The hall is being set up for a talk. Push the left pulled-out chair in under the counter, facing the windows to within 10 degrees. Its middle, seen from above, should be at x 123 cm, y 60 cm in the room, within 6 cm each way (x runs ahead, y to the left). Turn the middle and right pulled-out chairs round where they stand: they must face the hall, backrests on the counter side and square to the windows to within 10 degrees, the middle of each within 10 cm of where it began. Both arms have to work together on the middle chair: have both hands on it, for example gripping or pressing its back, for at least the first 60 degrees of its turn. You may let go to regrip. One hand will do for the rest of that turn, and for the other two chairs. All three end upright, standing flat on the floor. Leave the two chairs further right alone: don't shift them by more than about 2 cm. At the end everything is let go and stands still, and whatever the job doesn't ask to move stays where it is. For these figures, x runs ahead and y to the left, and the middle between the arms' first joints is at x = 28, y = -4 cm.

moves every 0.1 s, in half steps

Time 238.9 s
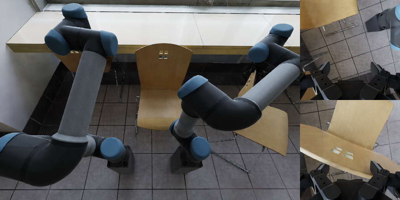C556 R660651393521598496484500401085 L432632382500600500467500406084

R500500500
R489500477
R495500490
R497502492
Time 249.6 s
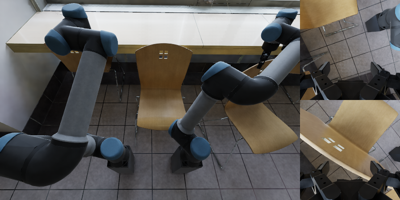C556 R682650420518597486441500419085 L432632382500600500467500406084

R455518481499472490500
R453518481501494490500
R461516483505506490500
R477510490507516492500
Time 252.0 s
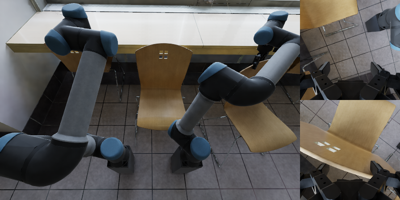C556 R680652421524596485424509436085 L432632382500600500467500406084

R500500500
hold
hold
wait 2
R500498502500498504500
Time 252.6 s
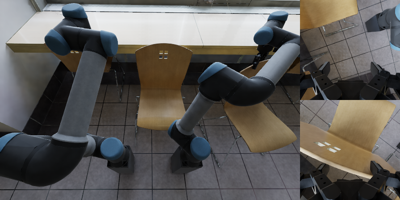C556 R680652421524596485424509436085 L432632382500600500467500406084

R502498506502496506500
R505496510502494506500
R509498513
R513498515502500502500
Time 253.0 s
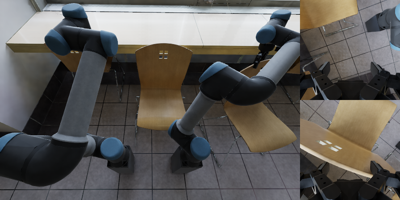C556 R681651422521597487425507434085 L432632382500600500467500406084

R515500517
R517502521502504502500
R518502525502504502500
R520502527504504502500
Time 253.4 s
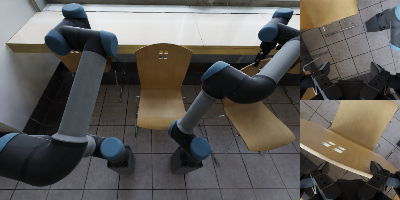C556 R684651426520597487423508436085 L432632382500600500467500406084

R520504527504504502500
R520504525504504502500
R520504525504504502500
R522502526504504502500
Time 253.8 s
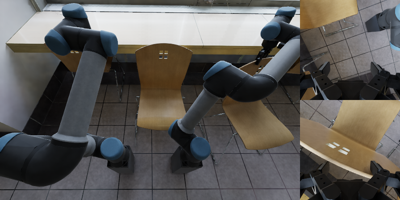C556 R688650430519598489422508439085 L432632382500600500467500406084

R522504526502504502500
R522504526502506500500
R523504524502506500500
R522504526504504502500
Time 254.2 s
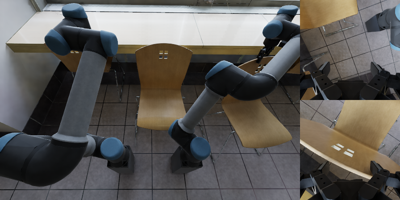C556 R692650433519598490419509442085 L432632382500600500467500406084

R522504526504504502500
R522504526
R523504524504504500500
R523504524504504502500
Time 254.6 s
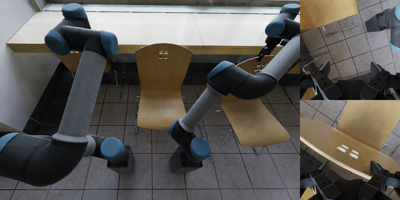C556 R696650437518598491418510444085 L432632382500600500467500406084

R523506524504506502500
R525504524
R525506522502504500500
R523504520502504500500
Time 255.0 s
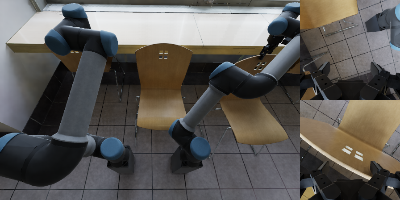C556 R700650441517598492416511447085 L432632382500600500467500406084

R519506517504504502500
R513506515
R511506513
R507506509
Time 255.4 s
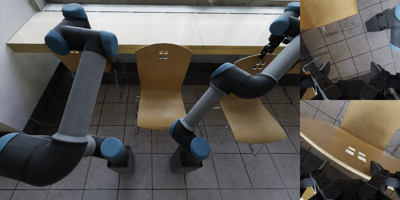C556 R702649443517598494415511448085 L432632382500600500467500406084

R504506506
R500506502
R500506502
R500506502
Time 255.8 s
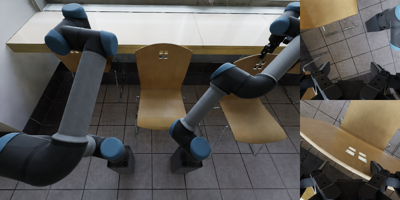C556 R702650443516598494415511448085 L432632382500600500467500406084

R500504504
R500504504
R500504502
R500504502
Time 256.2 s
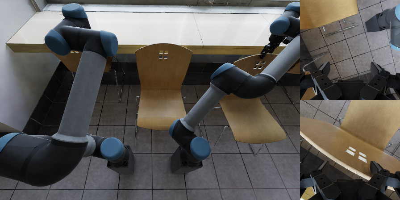C556 R702650443516598494415511448085 L432632382500600500467500406084

R500504502
hold
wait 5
R500498500502494498500
R500496500502488496500
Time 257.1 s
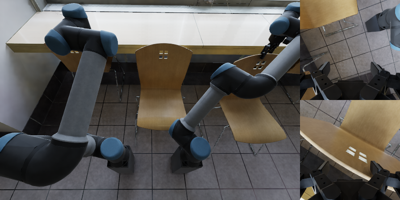C556 R703650443517598494416511446085 L432632382500600500467500406084

R498478498509478491500
R496464498513472487500
R485446483515472485500
R476440468513476487500
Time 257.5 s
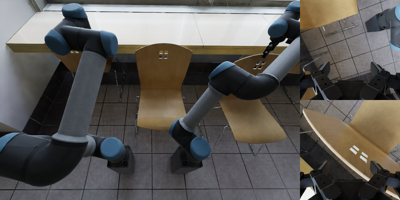C556 R701644442525597505427522435085 L432632382500600500467500406084

R458446441504484494500
R447458422498488500500
R440464412494492504500
R440464410494490504500
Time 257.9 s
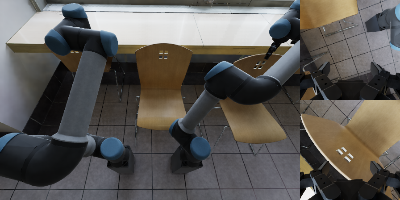C556 R692636429524597506433522429085 L432632382500600500467500406084

R447468422494492504500
R452474431494492504500
R465480450496494502500
R473484460
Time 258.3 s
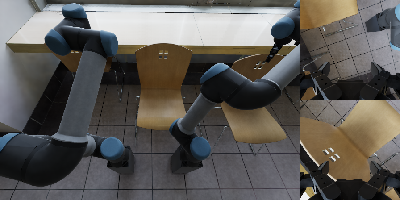C556 R684632418522597504436518426085 L432632382500600500467500406084

R487490479
R495494488
R498498496
R498498496
R498498496
R498498496
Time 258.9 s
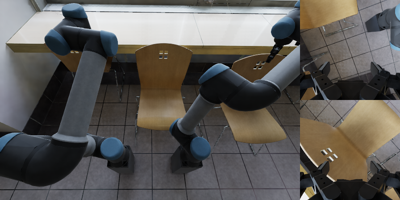C556 R683631416522597504436518425085 L432632382500600500467500406084

hold
hold
hold
hold
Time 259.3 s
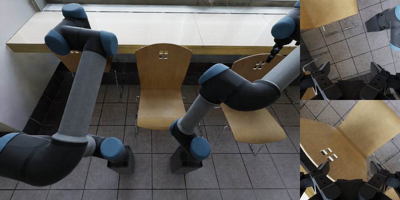C556 R683631416522597504436518425085 L432632382500600500467500406084

hold
hold
hold
hold
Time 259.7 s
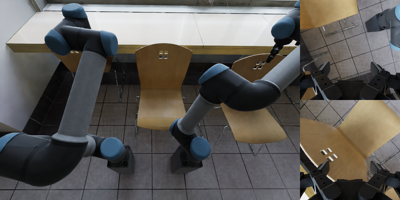C556 R683631416522597504436518425085 L432632382500600500467500406084

hold
hold
hold
hold
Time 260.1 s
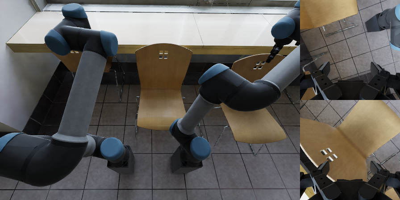C556 R683631416522597504436518425085 L432632382500600500467500406084

done
